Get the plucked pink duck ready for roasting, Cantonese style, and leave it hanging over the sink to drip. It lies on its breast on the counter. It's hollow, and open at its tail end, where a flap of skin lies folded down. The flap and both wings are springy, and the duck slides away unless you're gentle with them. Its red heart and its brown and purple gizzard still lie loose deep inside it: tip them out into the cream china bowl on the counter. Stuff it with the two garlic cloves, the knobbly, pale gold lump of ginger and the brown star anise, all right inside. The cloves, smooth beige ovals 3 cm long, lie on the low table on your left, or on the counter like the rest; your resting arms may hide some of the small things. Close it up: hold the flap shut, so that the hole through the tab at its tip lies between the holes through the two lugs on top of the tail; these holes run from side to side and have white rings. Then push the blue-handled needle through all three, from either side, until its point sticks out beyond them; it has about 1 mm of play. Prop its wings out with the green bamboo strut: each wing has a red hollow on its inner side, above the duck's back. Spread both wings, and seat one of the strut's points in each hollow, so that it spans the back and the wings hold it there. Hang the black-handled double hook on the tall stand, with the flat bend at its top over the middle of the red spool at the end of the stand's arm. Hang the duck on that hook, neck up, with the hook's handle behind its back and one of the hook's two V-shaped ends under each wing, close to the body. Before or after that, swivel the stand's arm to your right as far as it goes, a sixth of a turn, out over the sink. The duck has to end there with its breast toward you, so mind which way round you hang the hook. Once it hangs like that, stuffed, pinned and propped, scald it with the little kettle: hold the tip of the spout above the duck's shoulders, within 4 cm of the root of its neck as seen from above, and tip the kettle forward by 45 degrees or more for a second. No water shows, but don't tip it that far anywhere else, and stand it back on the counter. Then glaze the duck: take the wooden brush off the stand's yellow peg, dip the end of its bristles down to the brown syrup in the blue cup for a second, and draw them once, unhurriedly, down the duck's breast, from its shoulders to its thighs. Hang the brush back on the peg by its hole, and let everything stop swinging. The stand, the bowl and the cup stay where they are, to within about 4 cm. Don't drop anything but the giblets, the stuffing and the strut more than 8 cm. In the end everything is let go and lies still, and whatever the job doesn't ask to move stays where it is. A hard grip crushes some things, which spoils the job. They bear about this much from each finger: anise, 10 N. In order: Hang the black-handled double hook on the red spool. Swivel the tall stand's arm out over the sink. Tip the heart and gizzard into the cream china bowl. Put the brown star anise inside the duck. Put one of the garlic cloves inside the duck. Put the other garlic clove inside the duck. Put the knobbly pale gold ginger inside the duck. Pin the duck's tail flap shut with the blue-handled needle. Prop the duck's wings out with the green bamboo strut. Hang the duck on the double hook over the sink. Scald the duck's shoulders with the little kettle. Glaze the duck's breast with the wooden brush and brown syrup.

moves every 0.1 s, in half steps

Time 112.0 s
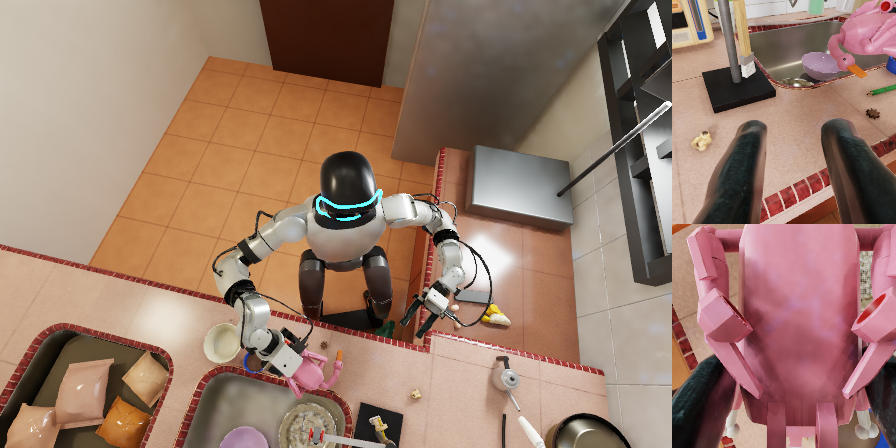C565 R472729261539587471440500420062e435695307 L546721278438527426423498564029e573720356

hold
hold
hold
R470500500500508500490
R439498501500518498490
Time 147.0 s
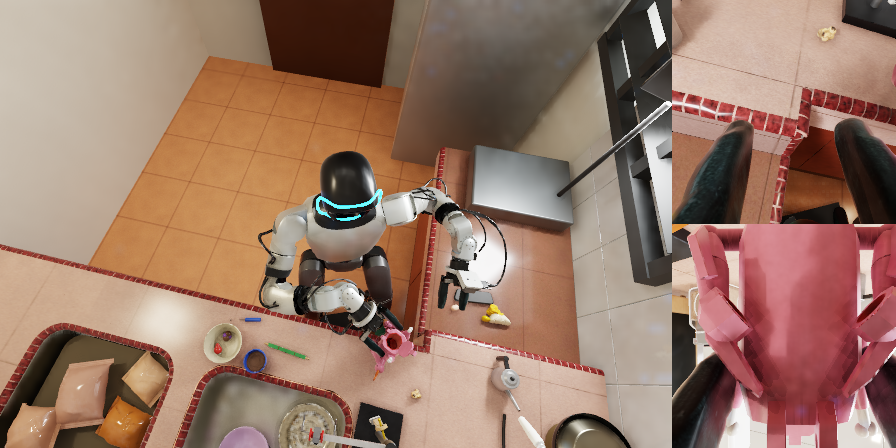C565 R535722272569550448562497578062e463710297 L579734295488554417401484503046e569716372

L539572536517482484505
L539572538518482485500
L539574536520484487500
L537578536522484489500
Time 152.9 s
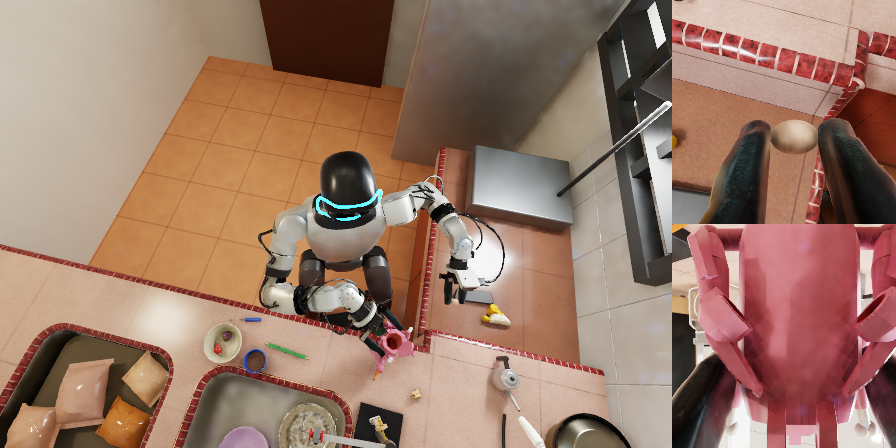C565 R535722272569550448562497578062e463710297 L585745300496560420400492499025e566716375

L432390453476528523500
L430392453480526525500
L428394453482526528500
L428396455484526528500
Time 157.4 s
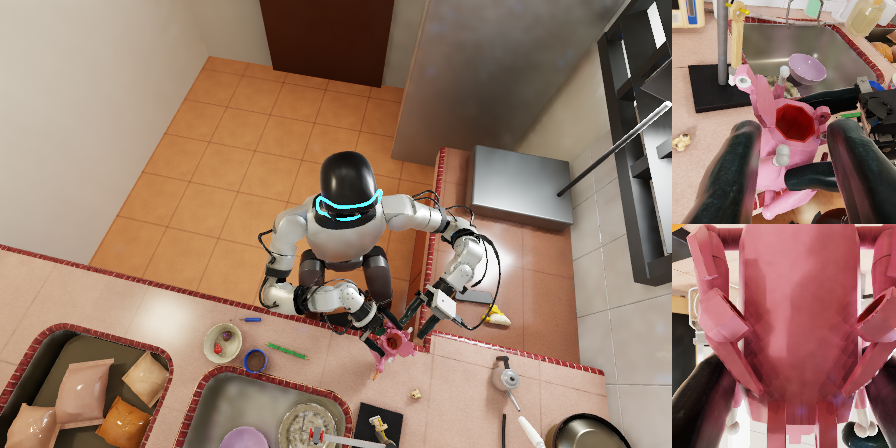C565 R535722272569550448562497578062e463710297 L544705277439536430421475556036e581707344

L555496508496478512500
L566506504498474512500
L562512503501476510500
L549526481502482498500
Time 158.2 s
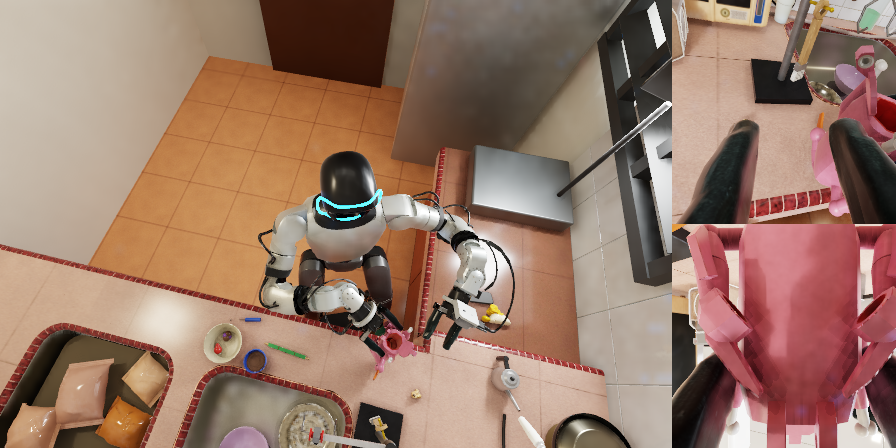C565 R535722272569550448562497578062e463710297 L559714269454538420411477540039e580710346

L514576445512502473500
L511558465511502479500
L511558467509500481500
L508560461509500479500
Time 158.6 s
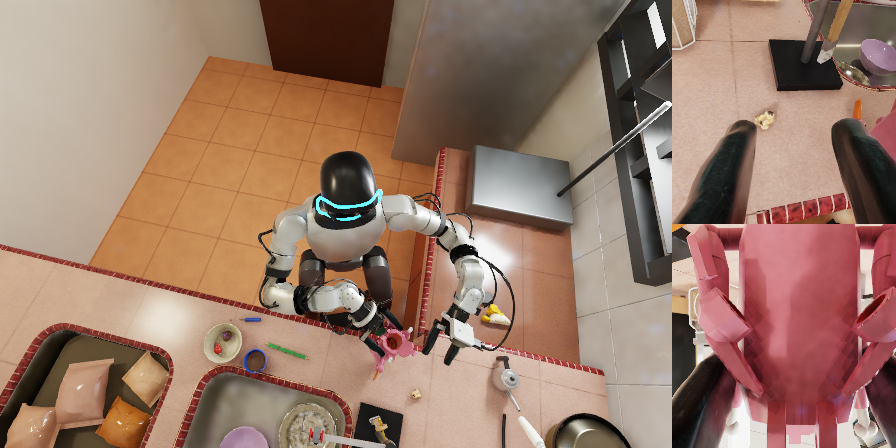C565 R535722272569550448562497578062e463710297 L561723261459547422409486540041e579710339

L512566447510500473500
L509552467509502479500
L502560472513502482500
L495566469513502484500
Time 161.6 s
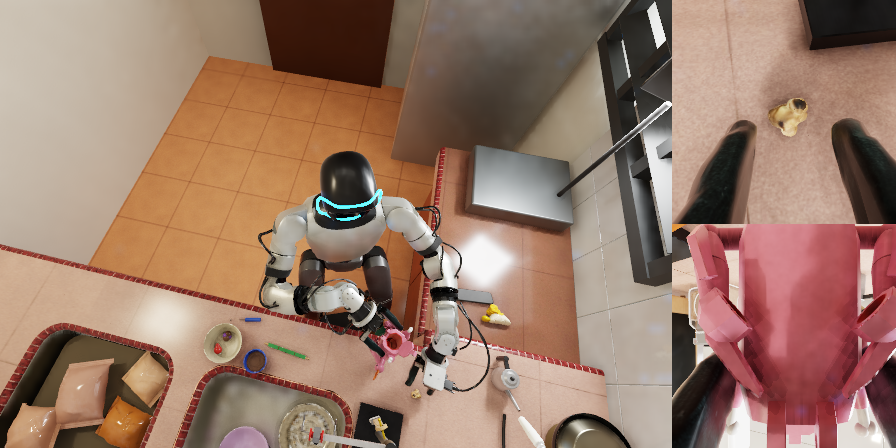C565 R535722272569550448562496578062e463711297 L555752244471568433408499538041e567714319

L497526477502494500500
L497526477
L497526477500496498500
L502520488
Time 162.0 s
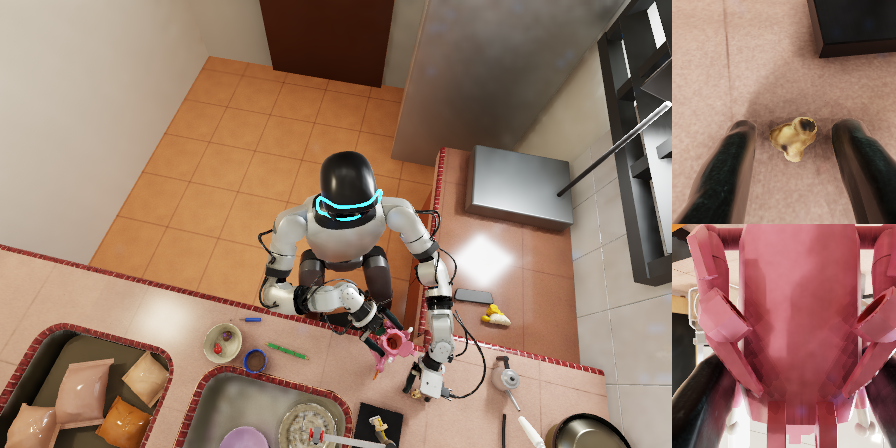C565 R535722272569550448562496578062e463711297 L554755240473568432407498536041e564713315

L503510496
L502502500500500500494
L500502500500500500494
L498502500500500500488
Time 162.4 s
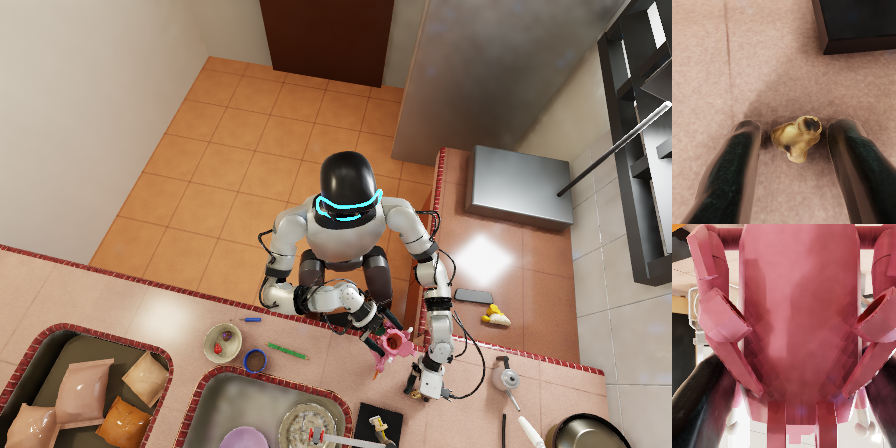C565 R535722272569550448562496578062e463711297 L554756240473568432406499535036e563714315

L500500500500500500488
L498500500500500500488
L498500500500500500488
L498500500500500500488
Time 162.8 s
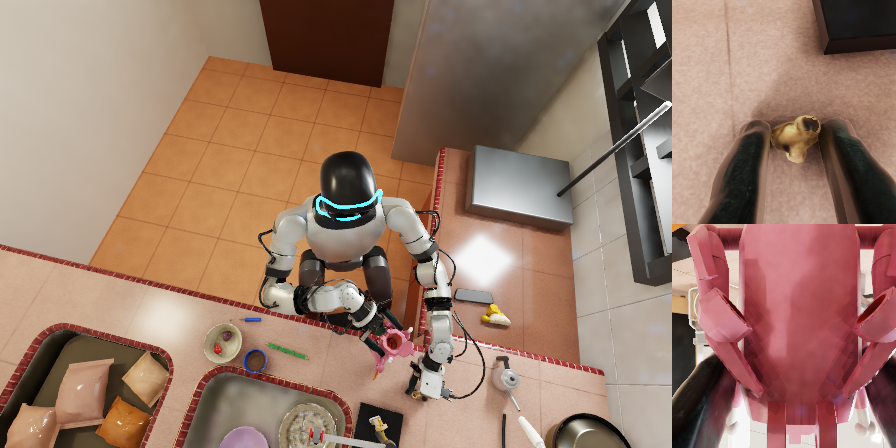C565 R535722272569550448562496578062e463711297 L554757240473568432406499535026e563714315

L498500500500500500494
L498500500500500500494
L498500500500500500494
L498500500500500500504
L510460516498502502500
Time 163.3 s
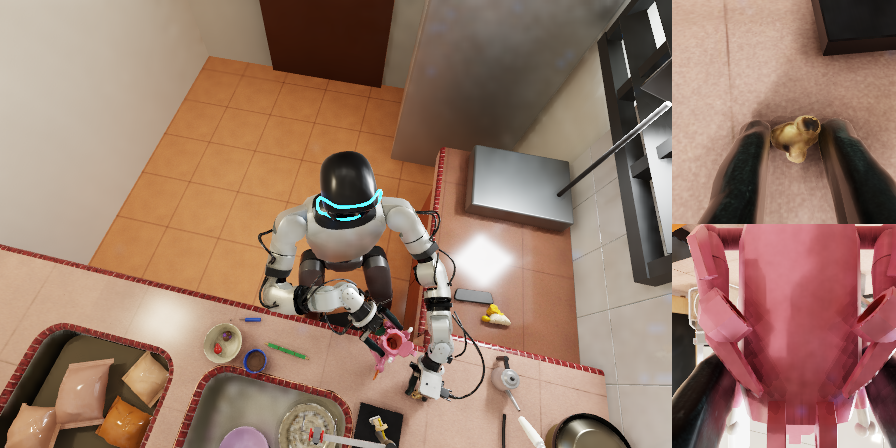C565 R535722272569550448562496578062e463711297 L555756240474568432406499535026e564713316

L520418531493504503500
L529394553484506510500
L529394563480508515500
L520392572479508521500
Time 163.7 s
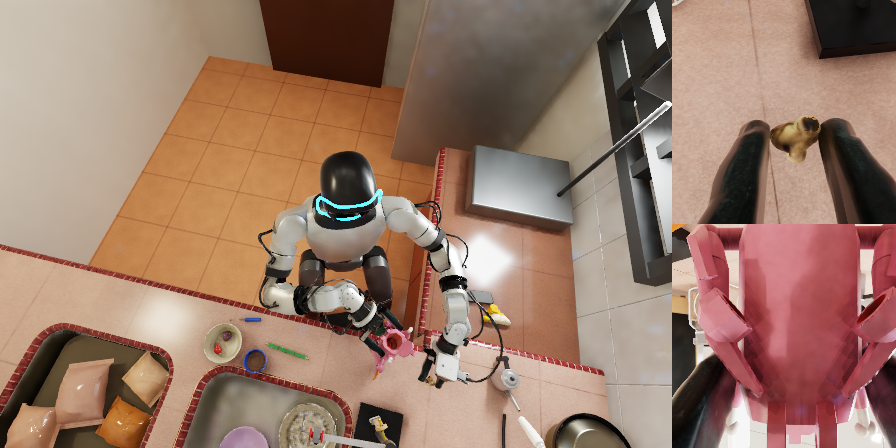C565 R535722272569550448562496578062e463711297 L561741250470563428407499538026e574712327

L507386574478506527500
L492386578481502536500
L484384581482500540500
L482384582482498540500
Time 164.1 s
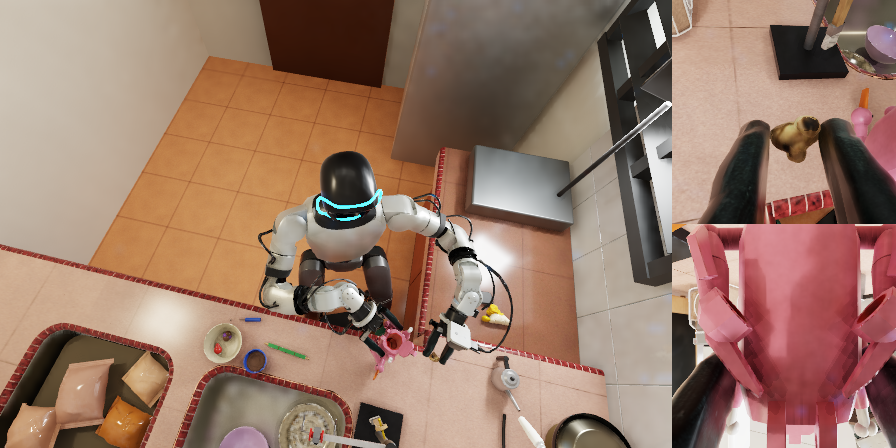C565 R535722272569550448562496578062e463711297 L560724264457548423410483540026e579711340

L483384584482498538500
L468390578485506530500
L453398570486514524500
L435436541493524507500
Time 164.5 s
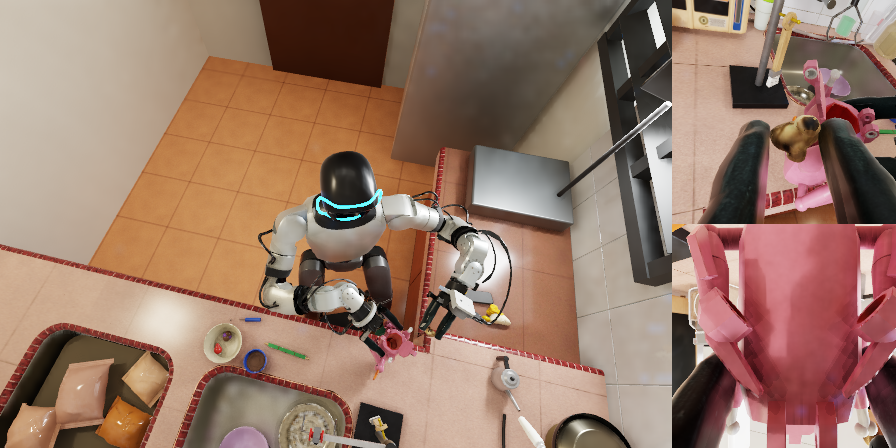C565 R535722272569550448562496578062e463711297 L554707275448534421415473545026e580711346

L429470514499528494500
L448494498501522490500
L455514493505518491500
L461518488506516489500
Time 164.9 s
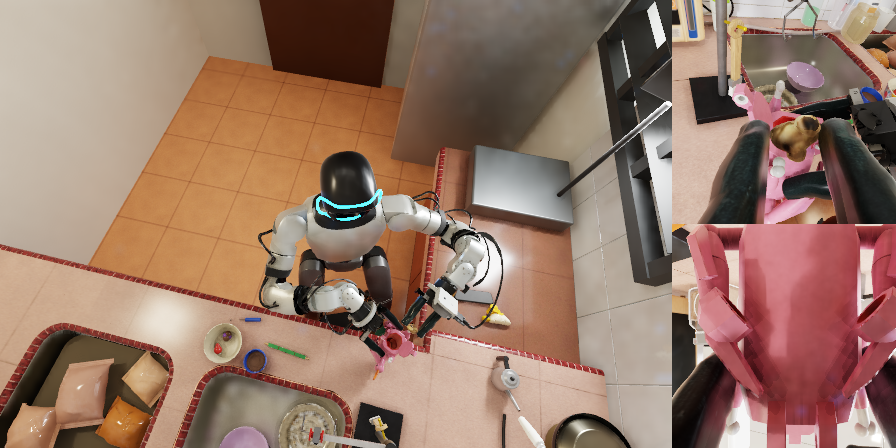C565 R535722272569550448562496578062e463711297 L543702276437534430422478559026e581708341

L464514483504514488500
L474514484505510491500
L486518484507504497500
L494522483
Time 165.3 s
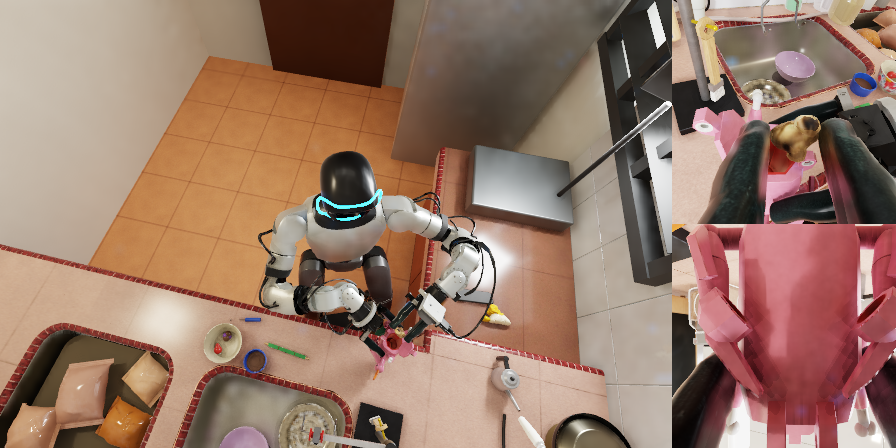C565 R535722272569550448562496578062e463711297 L535703274433539437427483566026e580705335

L500520484
L500514484
L500512484500496500500
L502512484
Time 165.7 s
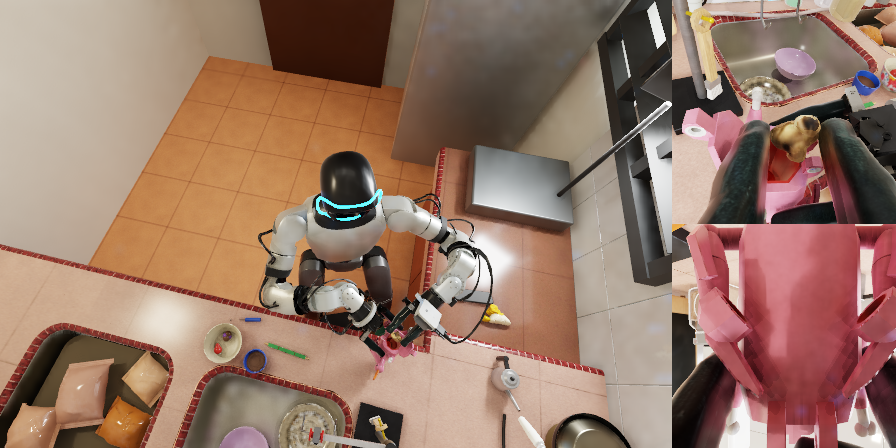C565 R535722272569550448562496578062e463711297 L534706272433540437427483566026e579707333

L502512484
L504508488
L505504491
L507500493
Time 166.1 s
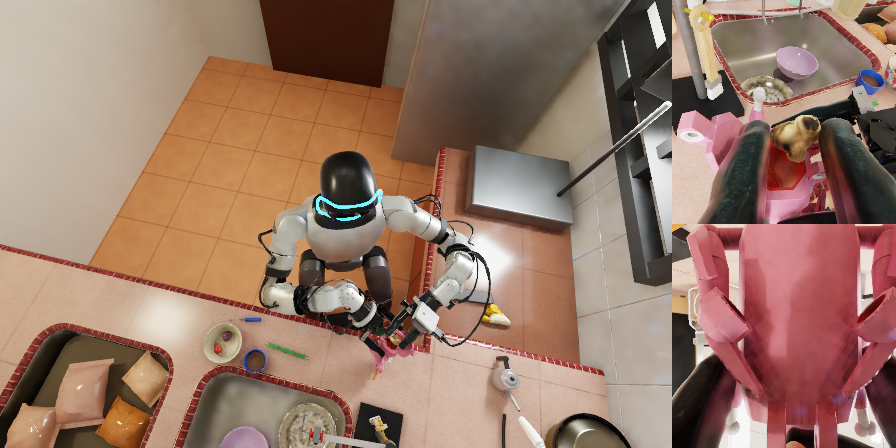C565 R535722272569550448562496578062e463711297 L533707271434541437427483566026e579708332

L507500495
L509500495
L509500495
L509500497
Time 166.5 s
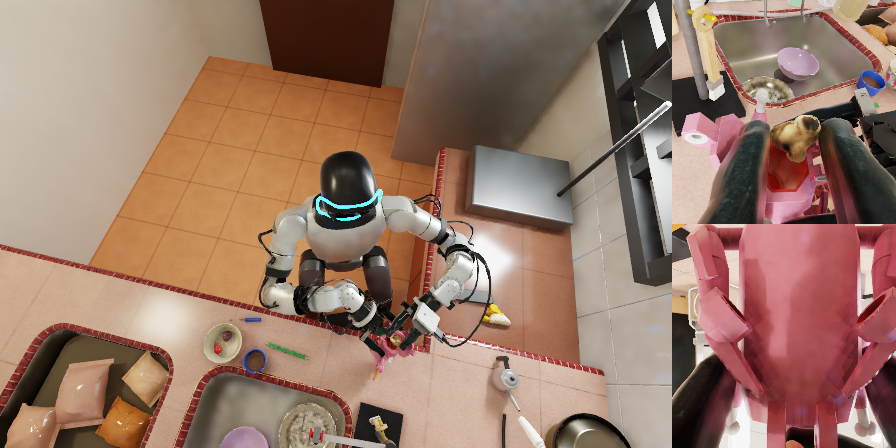C565 R535722272569550448562496578062e463711297 L533707270434540437427483566026e579708332

L506500499
hold
hold
hold
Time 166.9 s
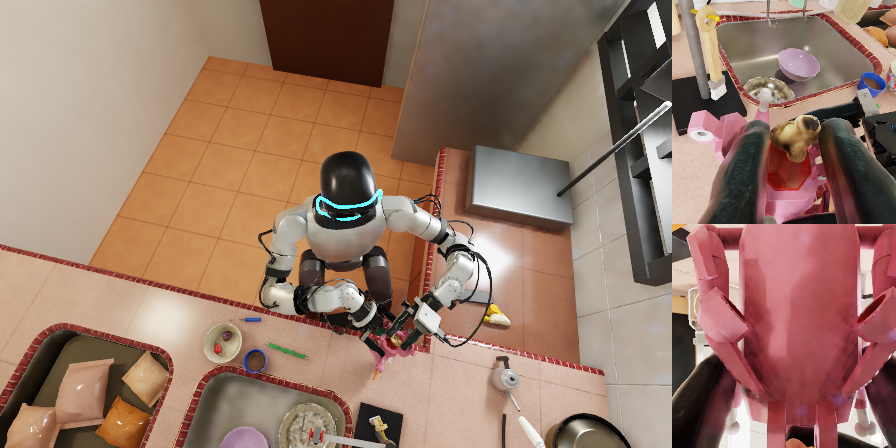C565 R535722272569550448562496578062e463711297 L534707270434540436426482565026e579708333

hold
L500502502500502500514
L500504502500502500512
L500504502500500500507
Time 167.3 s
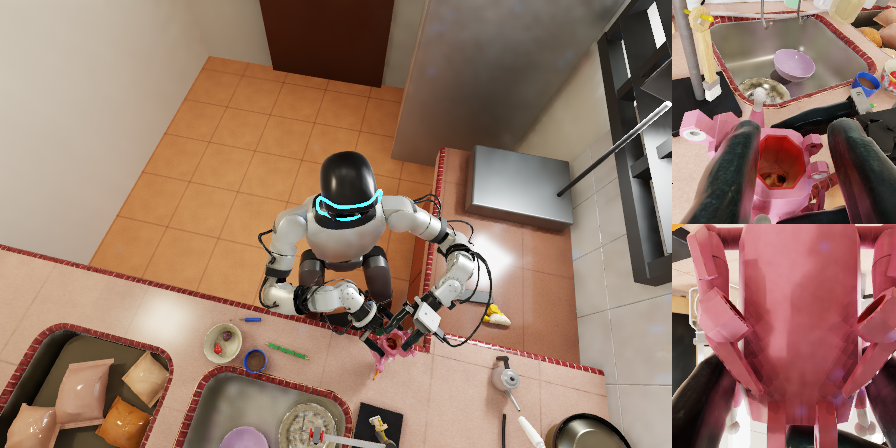C565 R535722272569550448562497578062e463711297 L533707271432539438428481567037e579708333

L502504498
L520488517500496500500
L535472538502492502500
L557478541502482510500
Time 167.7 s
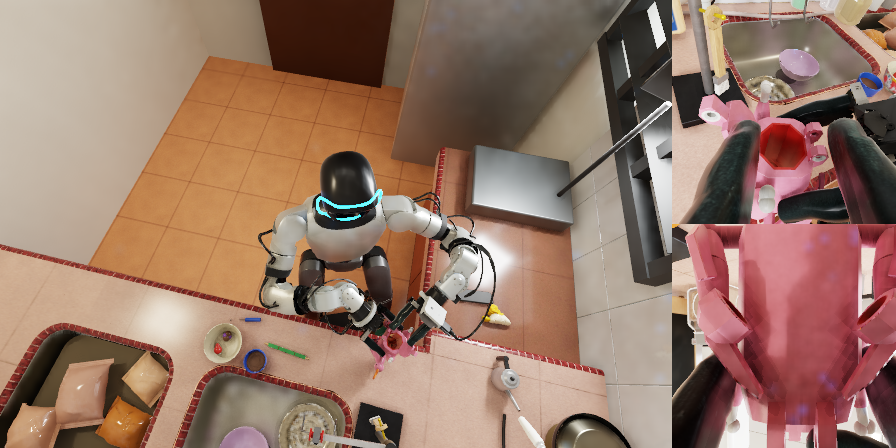C565 R535722272569550448562496579062e463711297 L538706274436539434424481563037e580707337

L568486532499474518500
L548490517498482516500
L549490511494480513500
L561498509496476514500
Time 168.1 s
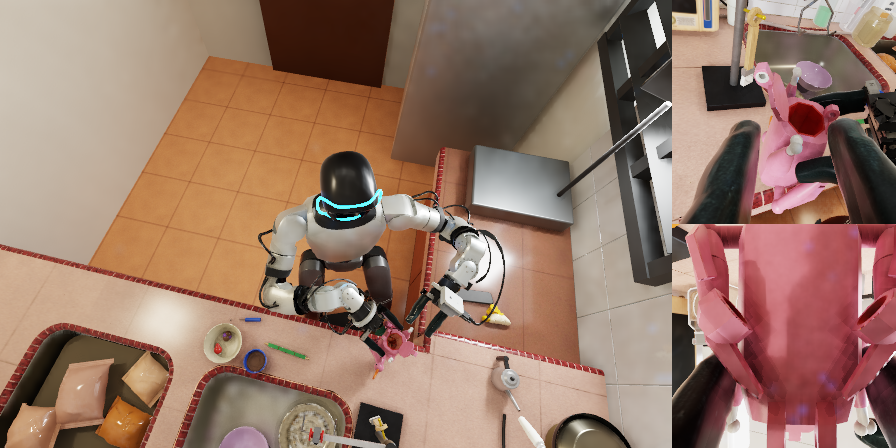C565 R535722272569550448562496579062e463711297 L549705278442534426418473551037e580710346

L559504509499476510500
L559512497498478498500
L560528489499478490500
L561536487500478486500
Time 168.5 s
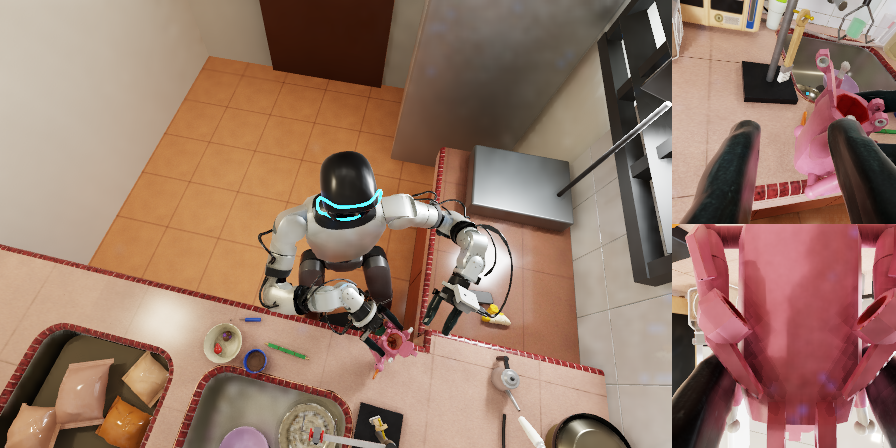C565 R535722272569550448562496579062e463711297 L560709277454534418412474539037e579712351

L553540484501480480517
L543542480502486476517
L535546479504488476509
L522534487504494484500
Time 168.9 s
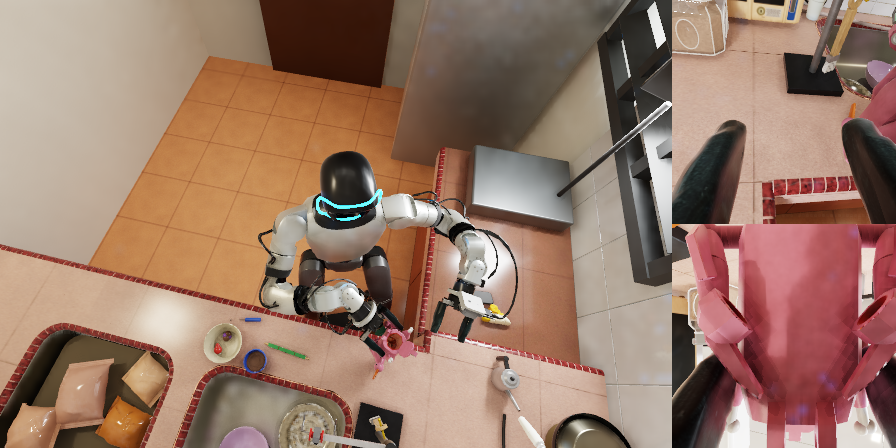C565 R535722272569550448562496579062e463711297 L567714274466539414406484530053e579712352

L516528490504494486520
L515526492504496488520
L516526490502494488511
L513522492503496490500
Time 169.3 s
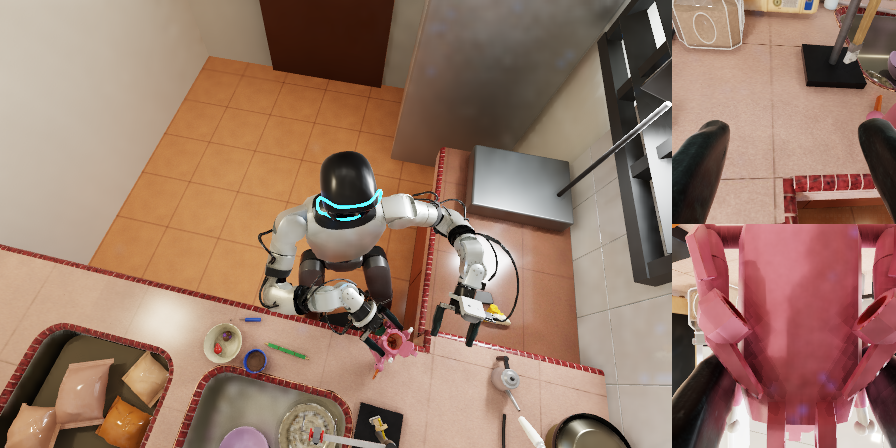C565 R535722272569550448562496579062e463711297 L570718272472542414404491527072e579712352

L511520494503496490500
L509518495503498490500
L509514493501498490500
L509514493501498492500
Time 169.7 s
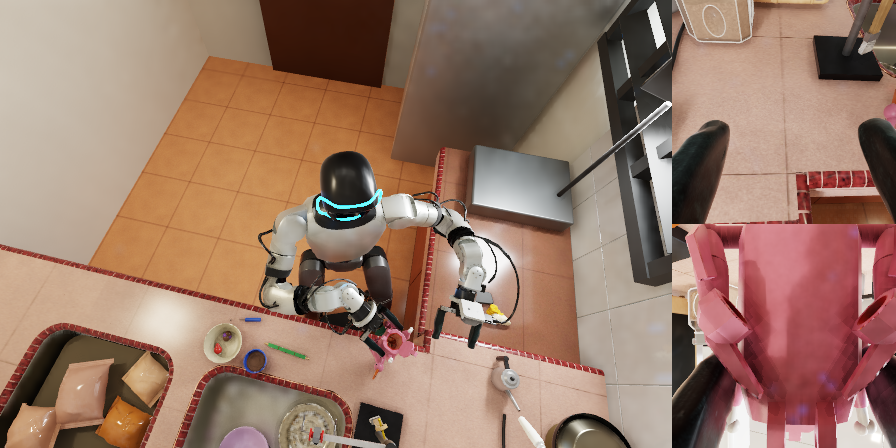C565 R535722272569550448562496579062e463711297 L573721271476544414403496524072e579712352

L507512495501498494500
L503506496
hold
L496502499
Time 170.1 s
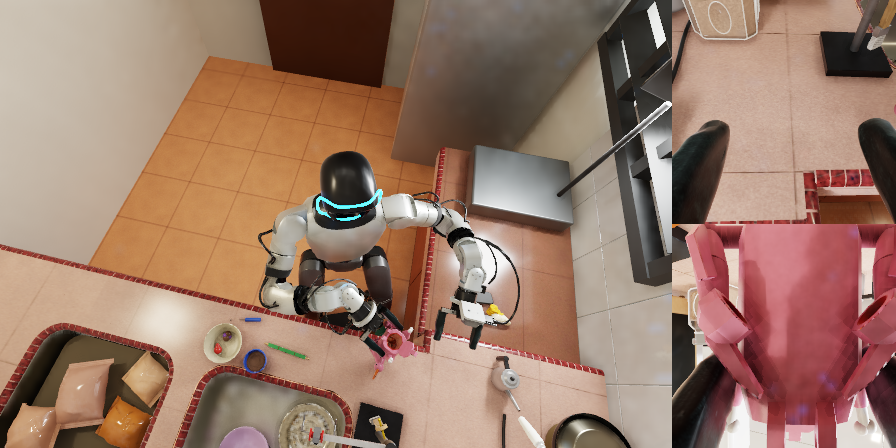C565 R535722272569550448562496579062e463711297 L574722271478545413403497523072e579712352

L496500499
L496500499
L494500499
L496500499
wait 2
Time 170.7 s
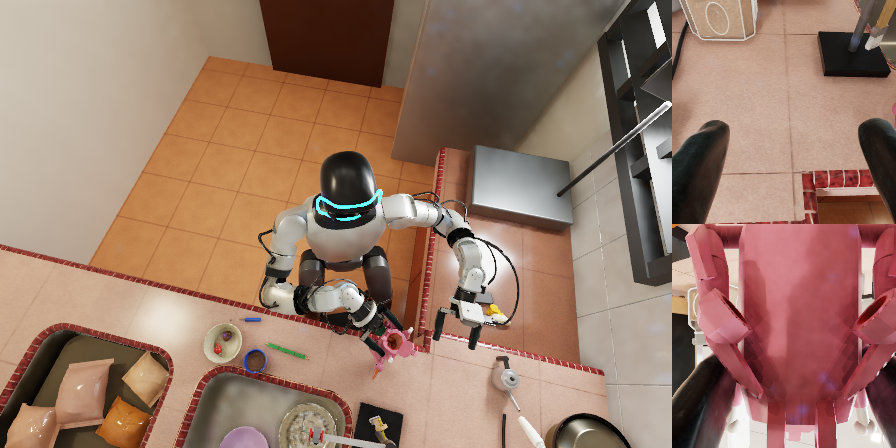C565 R535722272569550448562496579062e463711297 L573722271478545414403498524072e579713352

hold
R494500499514508504490
R486498496525516510490
R481496493536522514490
R482496495540522514490
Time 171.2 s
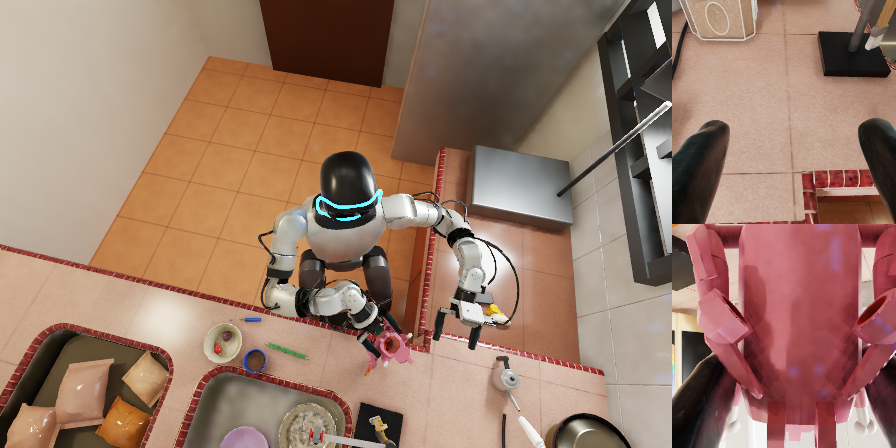C565 R533721271560561448570490571062e465707295 L573722271478545414403498524072e579713352

R482500497542522514490
R482500497542522514490
R480500497540522514490
R482498497541522512490
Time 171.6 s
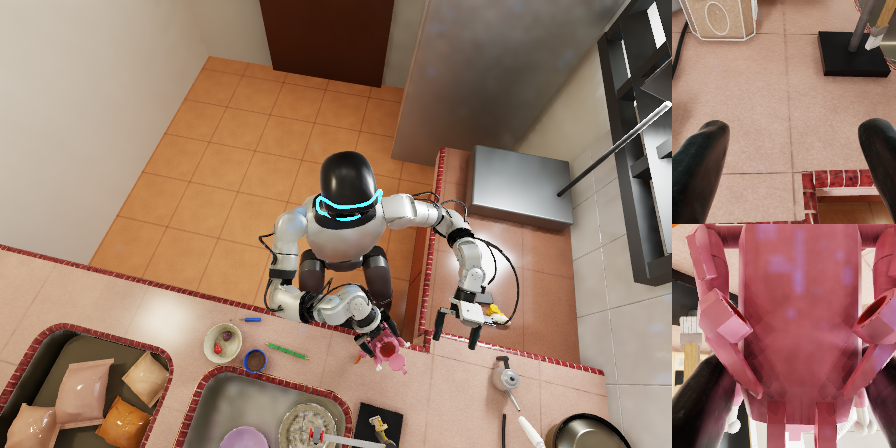C565 R530721270548577457580482557062e469701292 L573722271478545414403498524072e579713352

R482498499543522512490e502444486
R482496499543522512490e502438486
R480502499543522512490
R482508501545524511490
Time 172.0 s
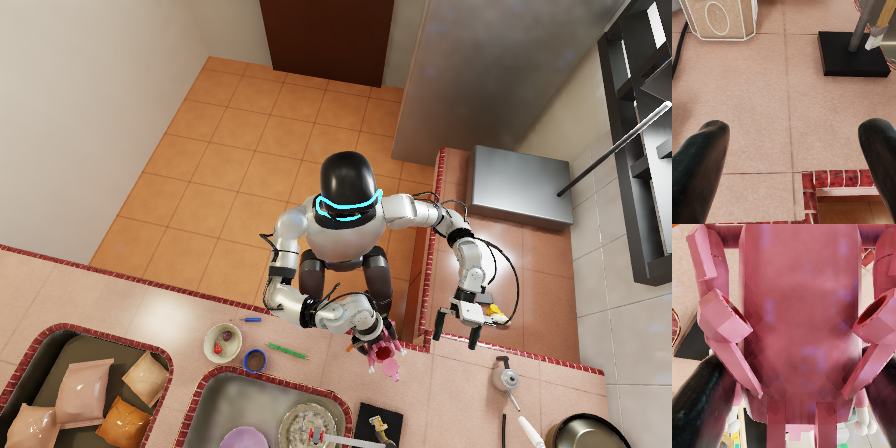C565 R527720269537588470589477540062e470693290 L573722271478545414403498524072e579713352

R478504497541528510490
R480502499539528508490e503462496
R480502499538528504490e496462497
R478504497536532501490
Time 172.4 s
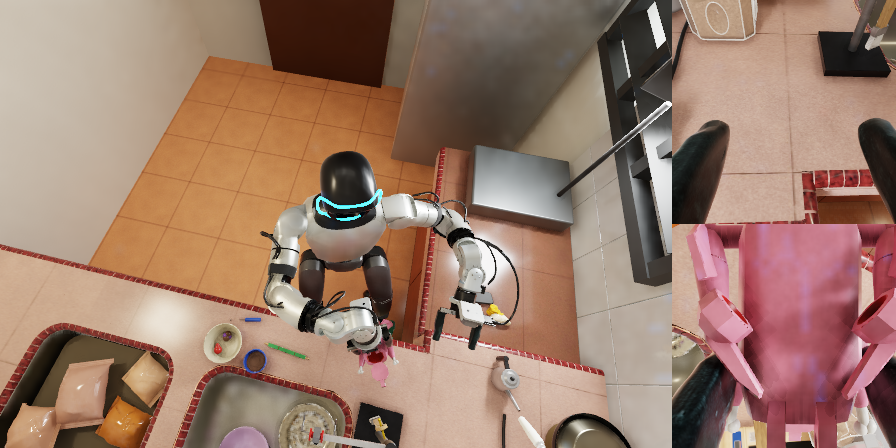C565 R523720268528595484595475519062e471688290 L573722271478545414403498524072e579713352

R482508499537534497490
R478506497531536497490
R478506497529538494490
R479508495527540492490e471486502
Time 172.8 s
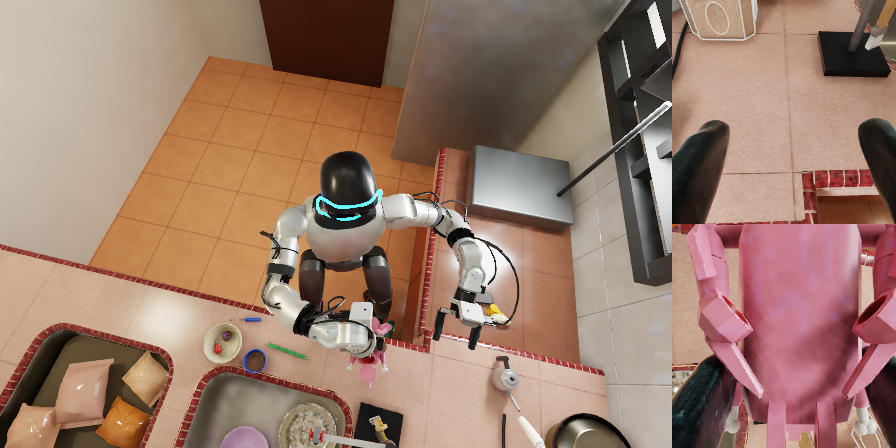C565 R520722268526596495596473497062e469688290 L573722271478545414403498524072e579713352

R482508497524540487490e465482503
R480514497520542487490
R486516502518540485490
R486514500517542484490
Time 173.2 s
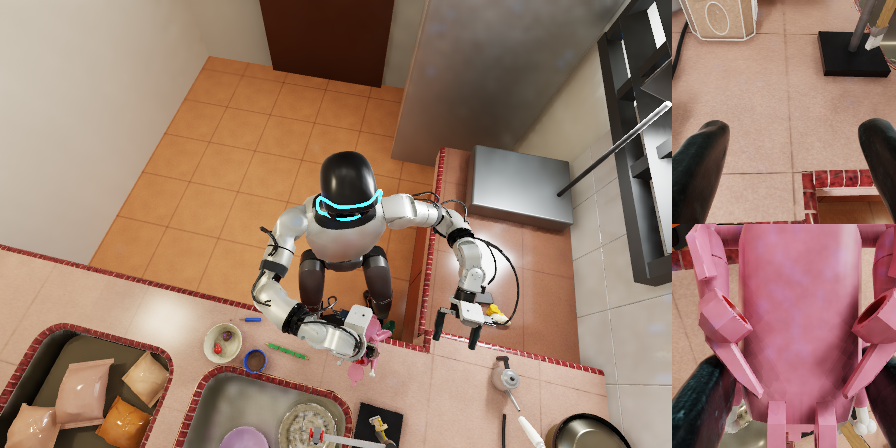C565 R515725268533595499589469466062e462687291 L573722271478545414403498524072e579713352

R486512498517542484490
R486510496515542484490e466498509
R487508494513542482490e466496511
R484514496515544484490
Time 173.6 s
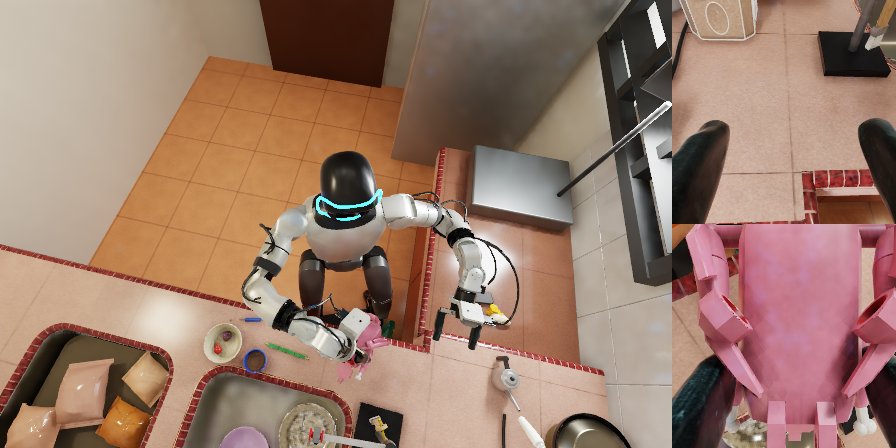C565 R512728267539592498574467442062e456688292 L573722271478545414403498524072e579713352

R488514498515542484490
R486512496515544484490
R487510494513544484490
R487508492513544484490
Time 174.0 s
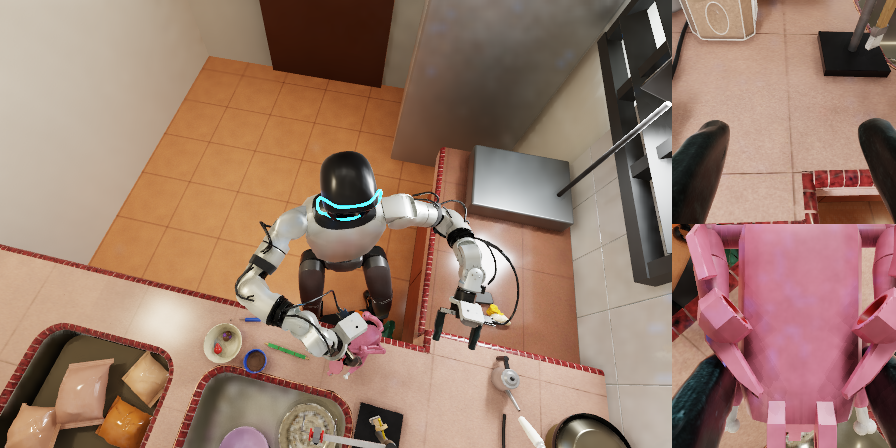C565 R509732267544590496557468424062e452691294 L573722271478545414403498524072e579713352

R489508492513544484490
R491508493510544485490
R493508495510544485490
R495510495510544485490
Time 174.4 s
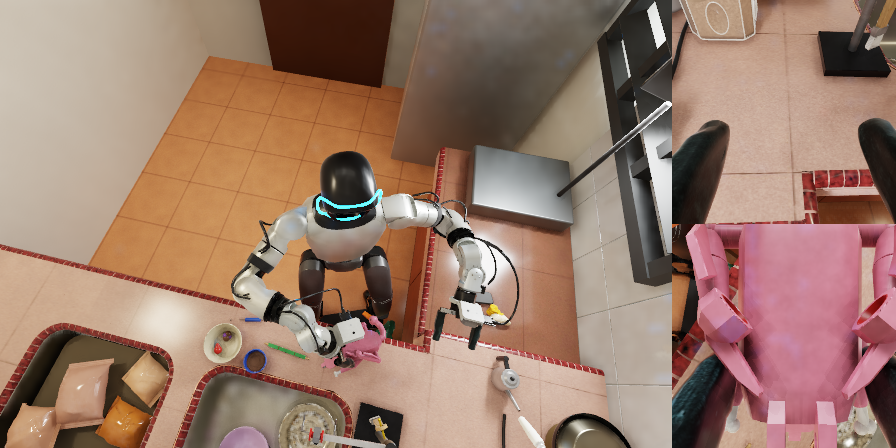C565 R507735268549587490529473408062e448694296 L573722271478545414403498524072e579713352

R495510495512544488490
R497510493512544488490
R501510496510544487490
R502512498510544487490
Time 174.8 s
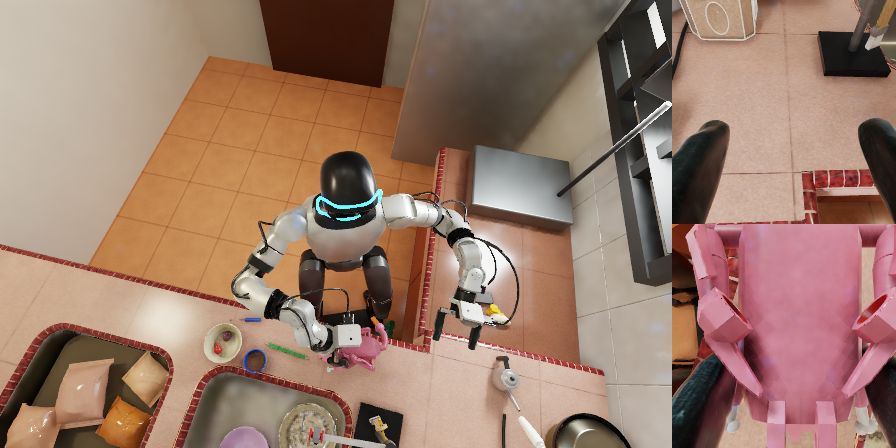C565 R506739268550585483502480402062e448699298 L573722271478545414403498524072e579713352

R504512499510544489490
R504510499512544490490
R504510499509540491490
R503508496509538491490
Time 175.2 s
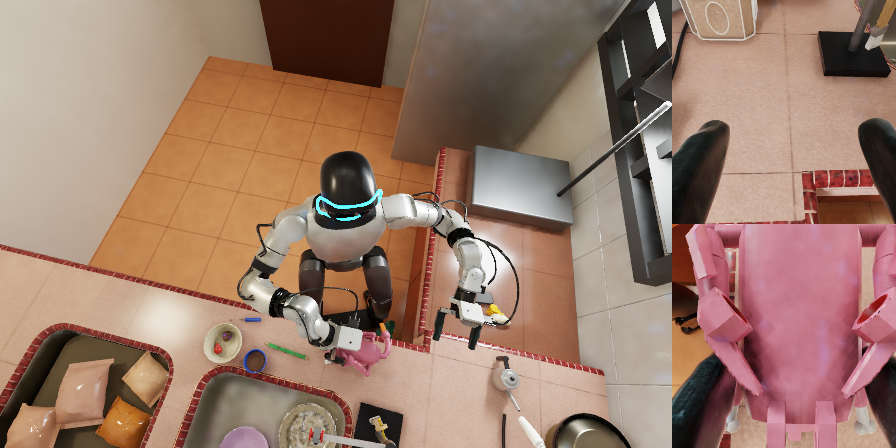C565 R507743269548585478477488404062e450706299 L573722271478545414403498524072e579713352

R503504496505530493490
R501504496505528493490
R503508496507530493490
R504508499507528493490
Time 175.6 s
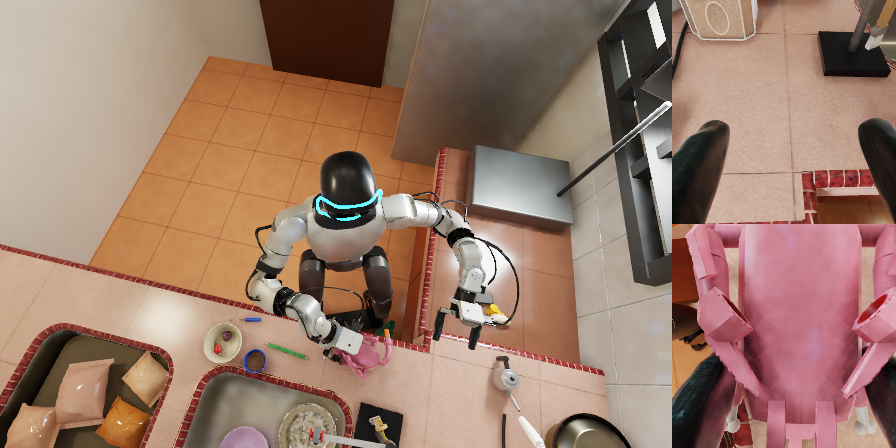C565 R507745270546585474461493408062e454712301 L573722271478545414403498524072e579713352

R501502496503518494490
R497498493498508498490
R503496496
R505498497
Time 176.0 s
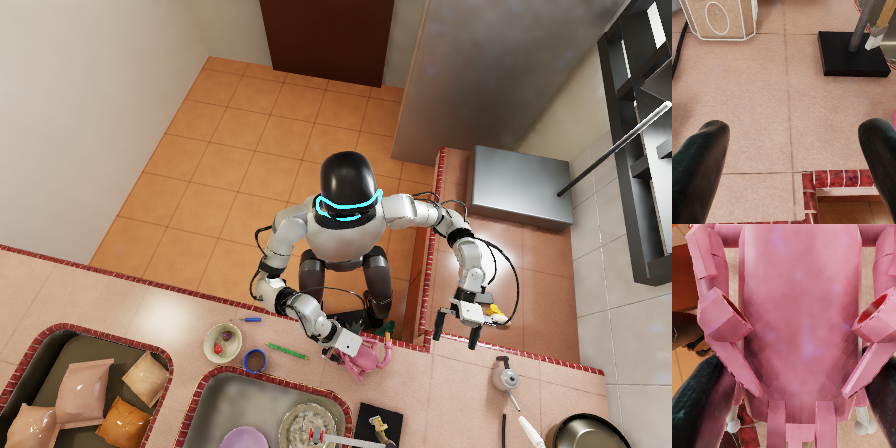C565 R506745270545585472454495411062e456714302 L573722271478545414403498524072e579713352

R505498497
R506498499
R504498499
hold
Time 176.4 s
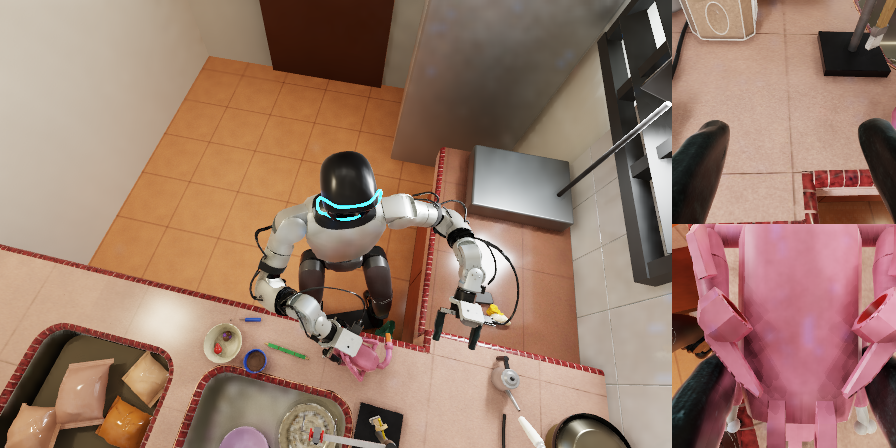C565 R507745270546584471454495411062e456714302 L573722271478545414403498524072e579713352

hold
hold
R502508502507516497490
R501518504511532496490
